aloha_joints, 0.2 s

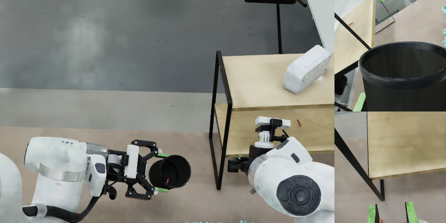R joints 43 -31 -16 -150 -64 155 78, 470 -179 238, 74 9 -67, 6 -100 -6, 32. L joints -27 -4 2 -136 -96 127 161, 464 17 182, 13 -93 -35, -88 5 -47, 80. Camera -196 -6 1075, 70 3 -71, 4 -100 0
[-0.465, -0.075, 0.030, -2.369, -1.675, 2.216, 2.815, 0.92, 0.758, -0.537, -0.273, -2.624, -1.114, 2.709, 1.365, 0.37]

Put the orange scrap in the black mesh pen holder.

[-0.465, -0.075, 0.030, -2.369, -1.675, 2.216, 2.815, 0.46, 0.855, -0.531, -0.307, -2.589, -0.953, 2.683, 1.212, 0.00]
